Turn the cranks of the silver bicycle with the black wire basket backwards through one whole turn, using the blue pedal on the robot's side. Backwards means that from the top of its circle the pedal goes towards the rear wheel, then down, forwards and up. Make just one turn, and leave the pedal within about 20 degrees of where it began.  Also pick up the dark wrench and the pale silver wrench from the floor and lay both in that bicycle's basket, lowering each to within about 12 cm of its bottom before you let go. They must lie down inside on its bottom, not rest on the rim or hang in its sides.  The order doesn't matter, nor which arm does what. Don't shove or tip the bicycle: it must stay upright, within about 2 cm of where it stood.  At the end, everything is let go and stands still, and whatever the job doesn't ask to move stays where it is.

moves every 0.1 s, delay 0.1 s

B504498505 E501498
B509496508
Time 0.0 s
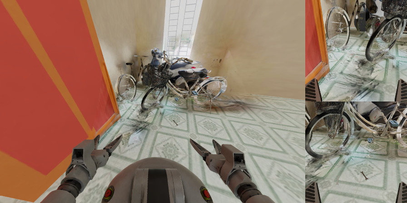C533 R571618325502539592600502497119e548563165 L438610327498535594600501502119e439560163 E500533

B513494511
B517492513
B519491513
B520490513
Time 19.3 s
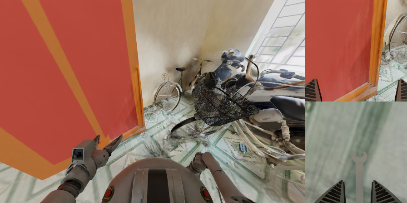C533 R581744316500600500582500442040e566608255 L441608329498535594600501502119e441559165 E500533

R499503493499501501495
R498502495499501501495
R499501497500501500495
R499500498500500500495
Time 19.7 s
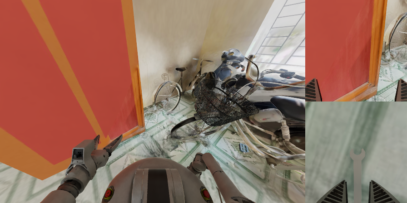C533 R580744315500600499581500442030e566608255 L441608329498535594600501502119e441559165 E500533

R499500497499500500495
R500501497499500500495
R499501498500500501495
R499500499500500501495
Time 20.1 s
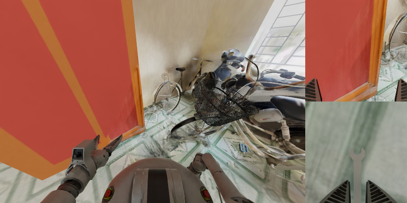C533 R580744315500600499581500442022e566608255 L441608329498535594600501502119e441559165 E500533

R499500498499500500495
R499500497499500500495
R499500498500500500495
R499500498500500500508
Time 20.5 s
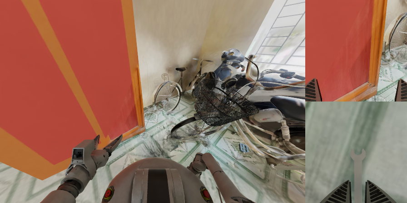C533 R581744315500600499581500442022e566608255 L441608329498535594600501502119e441559165 E500533

R498501496
R499502497
R499502497
R499501498
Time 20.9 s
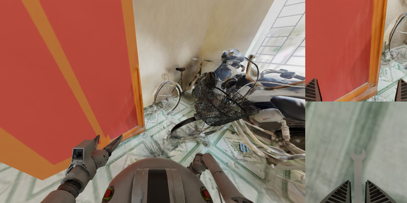C533 R580744315500600499581500442022e566608254 L441608329498535594600501502119e441559165 E500533

R500501498
R500501498
R499502498
R500502498
R500502498
R500500500
hold
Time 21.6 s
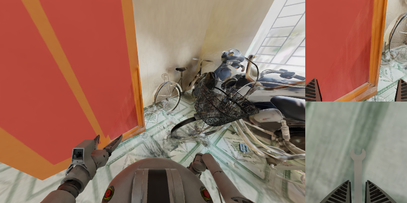C533 R580744315500600499581500442022e567608254 L441608329498535594600501502119e441559165 E500533

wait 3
R501497502501495501500
R503493505502490502500
R504485504504483504500
R505479502504477505500
R504472503505475504500
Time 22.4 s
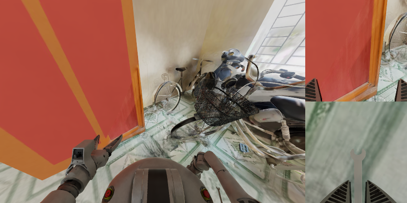C533 R579739318493600504592508462022e574608251 L441608329498535594600501502119e441559165 E500533

R503466509507476504500
R498459514510476505500
R497454516511477504500
R492446515511477503500
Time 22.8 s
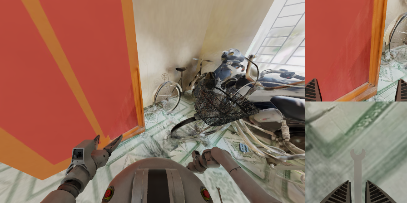C533 R577722326483597515598518496022e590604244 L441608329498535594600501502119e441559165 E500533

R487441515512476503500e553474487
R480439512512478503500e550471490
R481439512512480501500
R475439509511482501500
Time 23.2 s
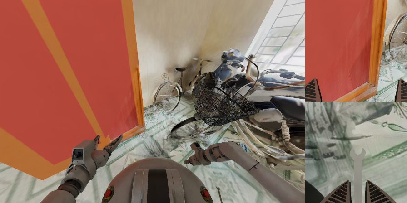C533 R569697333473593525594519529022e607595240 L441608329498535594600501502119e441559165 E500533

R473438509511483502500
R472438506511483501500e529472499
R472438506512484500500e528470502
R474437508512485500500
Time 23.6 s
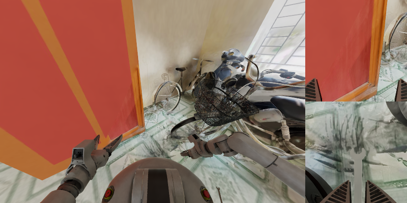C533 R558671338465588533584513553022e618585239 L441608329498535594600501502119e441559165 E500533

R474437507512485500500
R475435506512485499500
R476434505512485499500
R482434505512485498500
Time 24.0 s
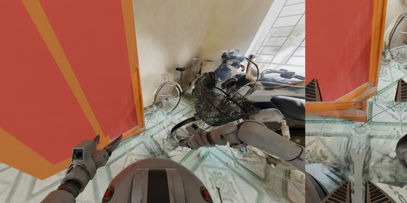C533 R549643344459581542572501570022e626575242 L441608329498535594600501502119e441559165 E500533

R486435505511485497500
R490436504510485495500
R494435506511486494500
R498434505513486492500e506479513
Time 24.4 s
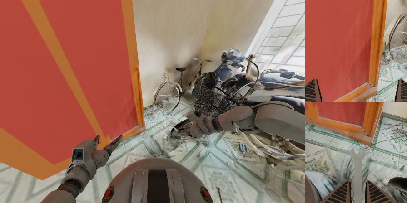C533 R544614347454576546556485582022e631564247 L441608329498535594600501502119e441559165 E500533

R499436502513486491500e505481512
R500434499514487490500
R501432497515488489500
R503435490516489488500
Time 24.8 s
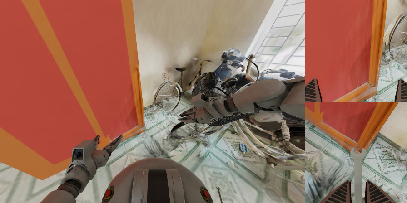C533 R544586348455572552536461585022e633555251 L441608329498535594600501502119e441559165 E500533

R506435488517490486500
R508440484518493485500
R511440483520495485500
R521447493515501491500
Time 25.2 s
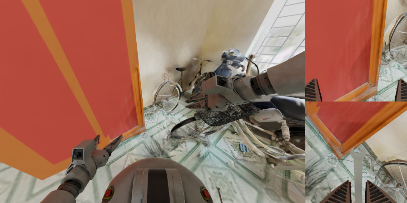C533 R548558343463564567516433573022e634549252 L441608329498535594600501502119e441559165 E500533

R530452505511506497500
R541462523506511504500
R548472535502514509500
R553481538499515510500e501498492
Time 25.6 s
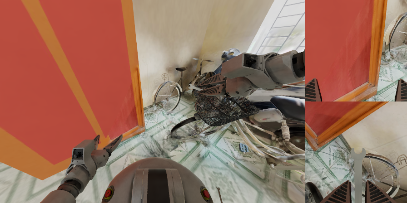C533 R563541350471556578527427562022e635547250 L441608329498535594600501502119e441559165 E500533

R556484538499514509500e501495493
R559499536497514508500
R561508534495515508500
R560523529493515508500
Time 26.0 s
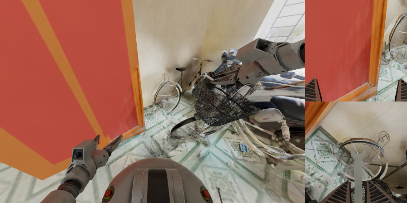C533 R587538365481555581548433557022e635547249 L441608329498535594600501502119e441559165 E500533

R560532525491515508500
R551547518488513508500
R543555514487511508500
R525564508486507505500
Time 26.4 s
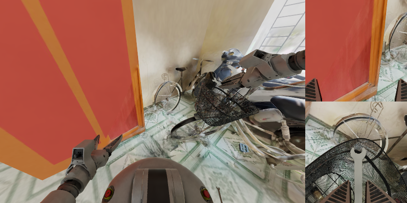C533 R609555373489565575565447555022e635547249 L441608329498535594600501502119e441559165 E500533

R511570504484503501500
R505570504484503503500
R506568507486504505500
R504560507489505506500
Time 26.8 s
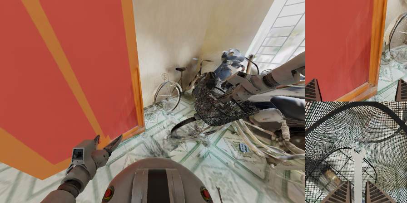C533 R612585375488579560571464561022e634547251 L441608329498535594600501502119e441559165 E500533

R500553506491506506500
R497531507495504504500
R497510511499503503500
R497500508
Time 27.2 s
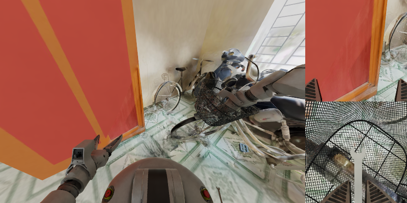C532 R615607377486585550576477561022e637549257 L444610331498535594600501502119e445560166 E500533

R499493506
R500497501
hold
hold
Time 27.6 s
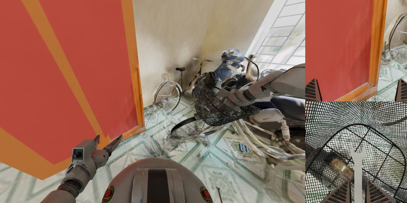C532 R614605379486584552577476560022e637549258 L444610331498535594600501502119e445560166 E500533

R500502499
R500502499
R500501499499500500515
R499501499499500500515
R500497501501500500509
hold
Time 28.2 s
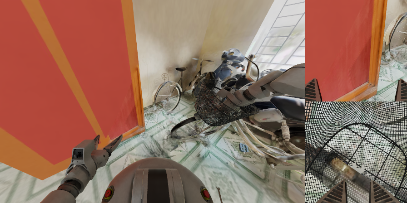C532 R615604379486584552577476560035e637549258 L444610331498535594600501502119e445560166 E500533

R499505497
R499503497
R499501498e501495500
R499502499e501495500
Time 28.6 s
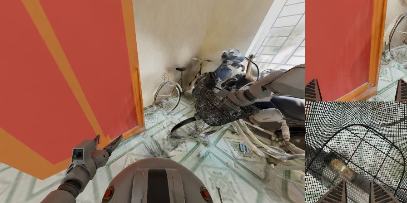C532 R614605378486584552577476560035e637550258 L444610331498535594600501502119e445560166 E500533

R500503499
hold
hold
hold
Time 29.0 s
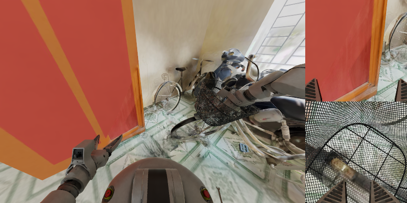C532 R614605378486585551577476560035e637550258 L444610331498535594600501502119e445560166 E500533

hold
R498488503503501501500
R496475506506501503500
R499461503510503505500
R503450501514504506500e494533491
R497449493516501504500e493535484
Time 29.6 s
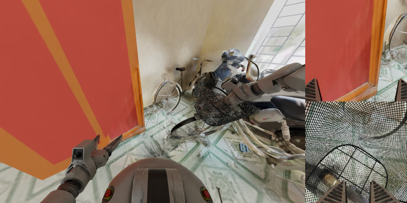C532 R615586382485574566580470552035e636556255 L444610331498535594600501502119e445560166 E500533

R489444490518498500500
R493447476519500502500
R500450465520502505500
R512466453517506508500
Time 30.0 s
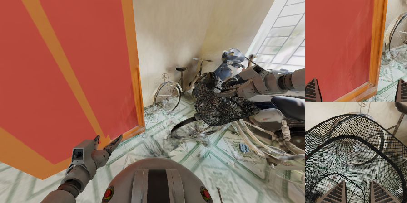C532 R615559374484551585581458541035e632570246 L444610331498535594600501502119e445560166 E500533

R520472447514508509500
R528481444510509507500e479529454
R532485443507509505500e482518454
R534498442501509502500
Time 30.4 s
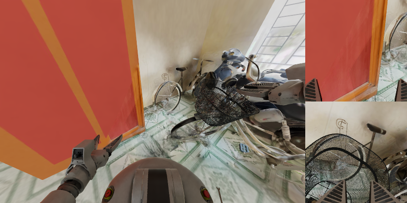C532 R627546351492534594589459522035e625582230 L444610331498535594600501502119e445560166 E500533

R535505442497509501500
R535523448490508502500
R535539454485508504500e497477447
R534553460480507505500e500466447
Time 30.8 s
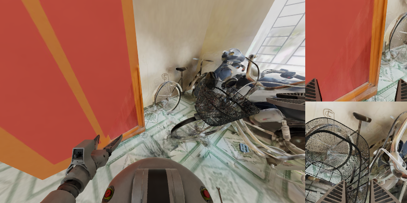C532 R641552330502543590592463515035e622579213 L444610331498535594600501502119e445560166 E500533

R532562464477505506500
R524566472476502506500
R520568478475501506500
R509571485475499506500e517453490
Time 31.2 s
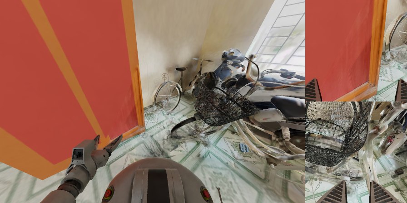C532 R652578318502569572595477520035e624565200 L444610331498535594600501502119e445560166 E500533

R504573489475497505500e519453500
R498576490476496505500
R493575493477495506500
R492571495479496505500
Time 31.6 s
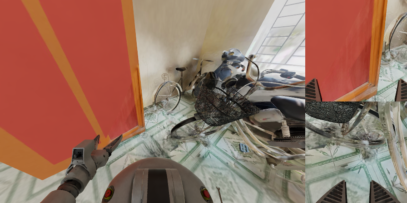C532 R652608314493589546595493529035e631552204 L444610331498535594600501502119e445560166 E500533

R490569495481496505500e515485533
R490568495483497504500e512490534
R488571495484496504500
R487569496486497502505
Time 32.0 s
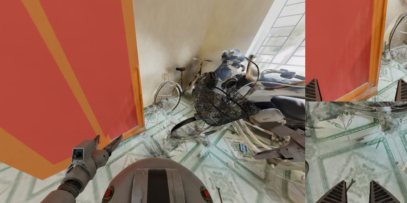C532 R648637310485597521594508533035e636549217 L444610331498535594600501502119e445560166 E500533

R488566497487498500505
R489564494490501500505
R492563493493503500500
R494563489497509500500
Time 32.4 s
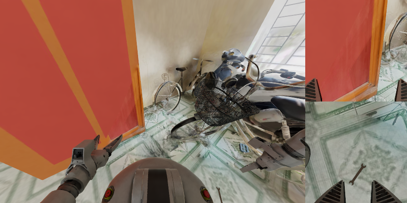C532 R643667304484599504594514530041e637552228 L444610331498535594600501502119e445560166 E500533

R495560489500513499500
R494561486500517499500e493529494
R495560488501519498500e489541490
R490559499502521497500
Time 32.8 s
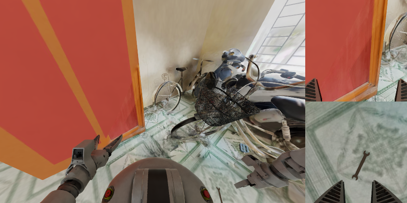C532 R641694291487599503599513508041e634561228 L444610331498535594600501502119e445560166 E500533

R488558500501521496500
R490552501500518495505e471555497
R487552496498516494505e465556500
R485540494496512495500
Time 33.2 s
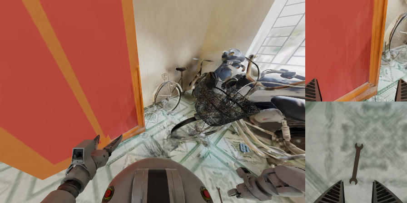C532 R639717286497600502598503482045e626579225 L444610331498535594600501502119e445560166 E500533

R485528497497508497500
R491513501499504499500
R495504501
hold
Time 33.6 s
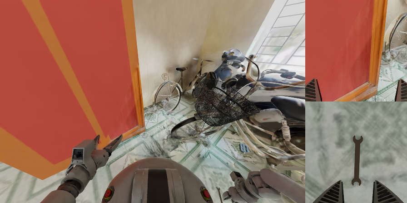C532 R635724285500600500597500475046e619588226 L444610331498535594600501502119e445560166 E500533

hold
hold
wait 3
R500514506500501500500
R502528512500502500500
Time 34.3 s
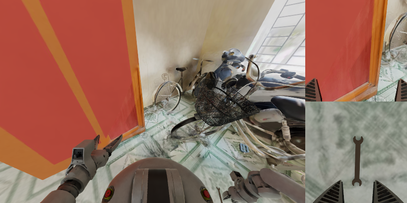C532 R635727284500600498597499475046e618590229 L444610331498535594600501502119e445560166 E500533

R503531522501503500500
R504530524502503500500
R502527520502502500500
R501523515
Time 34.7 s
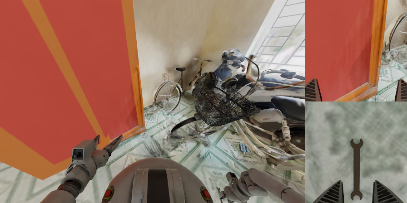C532 R636740288500600498596499472046e612596238 L444610331498535594600501502119e445560166 E500533

R500516511
R500512508
R501506506
R500502505
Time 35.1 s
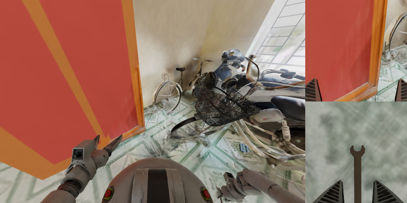C532 R636745290500600498596499471046e608599243 L444610331498535594600501502119e445560166 E500533

R501500503
hold
hold
hold
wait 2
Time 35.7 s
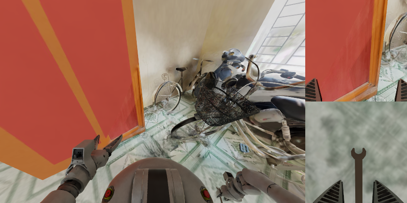C532 R636745291500600499596500472046e608599244 L444610331498535594600501502119e445560166 E500533

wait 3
R500501500
hold
hold
R499501502
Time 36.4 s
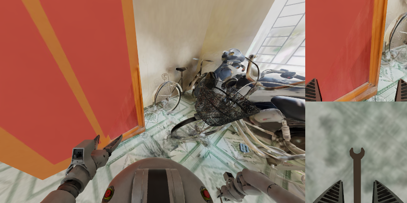C532 R637745291500600499596499472046e608599244 L444610331498535594600501502119e445560166 E500533

R499501501501500500495
R499501501501500500495
R500501499500501500494
hold
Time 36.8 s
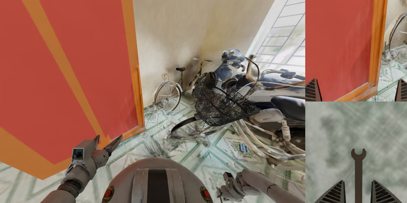C532 R636746291500600500596499472039e608600244 L444610331498535594600501502119e445560166 E500533

R500501501
hold
R499500502
R499501501
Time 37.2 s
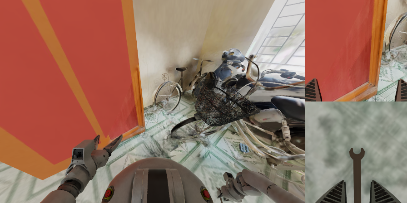C532 R637746291500600499596499471037e607600244 L444610331498535594600501502119e445560166 E500533

hold
R500500500
hold
R500499500
hold
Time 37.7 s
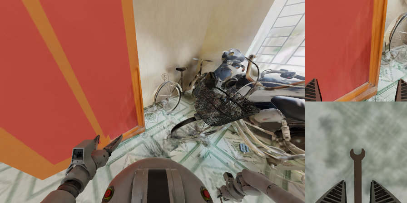C532 R636746291500600500596500471037e607600244 L444610331498535594600501502119e445560166 E500533

hold
hold
hold
hold
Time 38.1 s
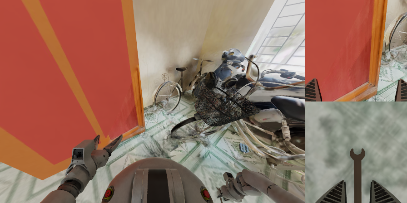C532 R637746291500600500596500471037e607600244 L444610331498535594600501502119e445560166 E500533

hold
R499500499500500500495
R499501500499500501495
R500501500499500501495
R500500502500500500495
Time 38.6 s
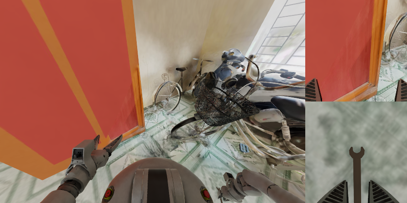C532 R637746290500600499596500471030e607600244 L444610331498535594600501502119e445560166 E500533

R499500501500500500495
R499500500500500500495
R499501500500500500495
R499501500500500500495
